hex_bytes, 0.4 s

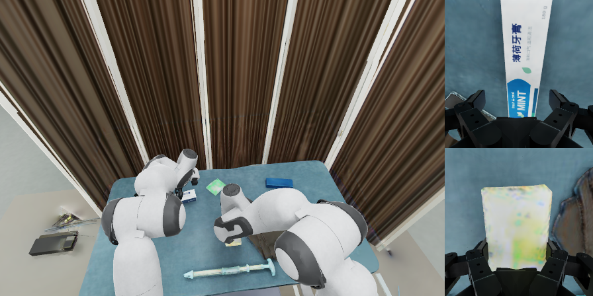R 30 1059 501, 2 100 -1, 100 -2 8, 67. L -274 1049 706, -36 93 0, 29 11 -95, 85. Camera 1138, -1 71 71, 100 1 0

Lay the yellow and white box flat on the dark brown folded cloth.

7CAAF57FE7F47FC5886AC800800800800800800004
